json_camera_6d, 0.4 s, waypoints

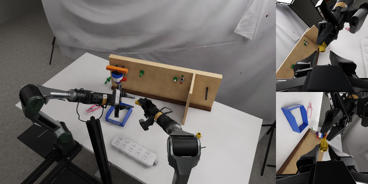R 19 56 1072, -58 -46 68, -32 -63 -70, 31. L -34 52 1077, 94 13 33, -9 99 -13, 40. Camera 1018, 0 -71 -70
{"right": {"position": [0.019, 0.056, 1.072], "rotation": [-0.749, 0.625, -0.219, -0.322, -0.633, -0.704], "gripper": 0.031}, "left": {"position": [-0.034, 0.052, 1.077], "rotation": [0.342, -0.090, -0.935, -0.091, 0.988, -0.128], "gripper": 0.040}}

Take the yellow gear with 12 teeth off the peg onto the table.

{"right": {"position": [0.019, 0.055, 1.072], "rotation": [-0.747, 0.628, -0.218, -0.325, -0.631, -0.704], "gripper": 0.000}, "left": {"position": [-0.014, 0.052, 1.085], "rotation": [0.354, -0.093, -0.931, -0.072, 0.989, -0.127], "gripper": 0.040}}
